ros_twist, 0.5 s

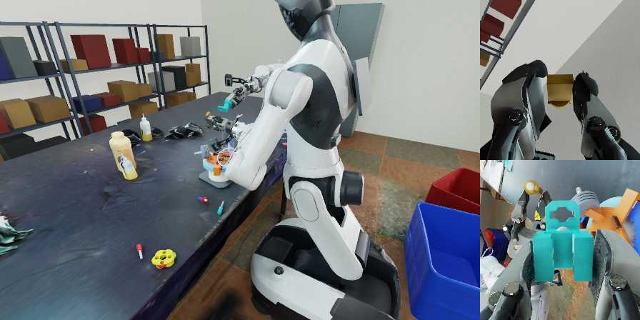R 421 -31 356, 34 84 -42, 32 -52 -79, 43. L 429 129 311, 99 5 14, -14 62 77, 20. Camera -279 985 684, 46 -75 -47, -85 -53 0

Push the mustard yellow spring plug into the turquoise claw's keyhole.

right_twist: {linear: {x: -0.001, y: 0.000, z: 0.000}, angular: {x: 0.00, y: 0.00, z: 0.00}}
right_gripper: {position: 0.000}
left_twist: {linear: {x: -0.010, y: -0.075, z: -0.006}, angular: {x: 0.13, y: -0.23, z: 0.07}}
left_gripper: {position: 0.000}
